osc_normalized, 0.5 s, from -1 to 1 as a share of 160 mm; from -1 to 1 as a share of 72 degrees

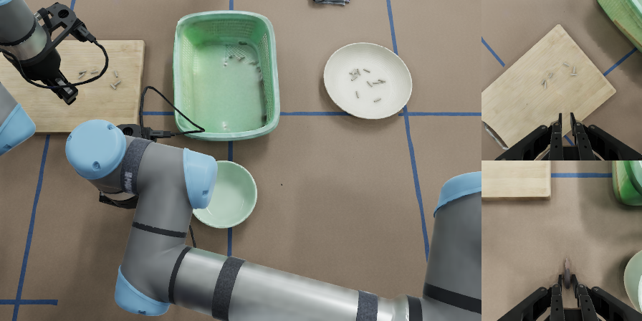R 385 165 14, 0 1 -100, 1 -100 -1, 24. L 604 333 72, 0 1 -100, -65 -76 0, 20. Camera 189 -18 796, 35 -1 -94, -1 -100 1

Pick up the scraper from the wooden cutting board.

[-0.021, 0.008, 0.016, -0.004, 0.000, 0.000, 1.00, 0.000, 0.000, 0.000, 0.000, 0.000, 0.000, 0.55]
